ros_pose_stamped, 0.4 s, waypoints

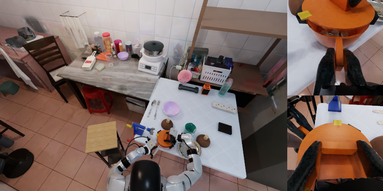R 332 -138 93, 26 81 -53, 95 -32 -2, 50. L 283 -70 45, 47 -73 -49, -83 -56 3, 10. Camera -66 -7 1034, 65 4 -76, 4 -100 -2
right_pose: {position: {x: 0.3320, y: -0.1375, z: 0.0927}, orientation: {x: -0.713, y: -0.507, z: -0.389, w: 0.289}}
right_gripper: {position: 0.0499}
left_pose: {position: {x: 0.2833, y: -0.0698, z: 0.0455}, orientation: {x: 0.766, y: -0.401, z: 0.438, w: 0.247}}
left_gripper: {position: 0.0100}

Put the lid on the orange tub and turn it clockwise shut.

right_pose: {position: {x: 0.3320, y: -0.1375, z: 0.0727}, orientation: {x: -0.717, y: -0.504, z: -0.387, w: 0.287}}
right_gripper: {position: 0.0083}
left_pose: {position: {x: 0.2845, y: -0.0692, z: 0.0452}, orientation: {x: 0.767, y: -0.401, z: 0.435, w: 0.248}}
left_gripper: {position: 0.0000}
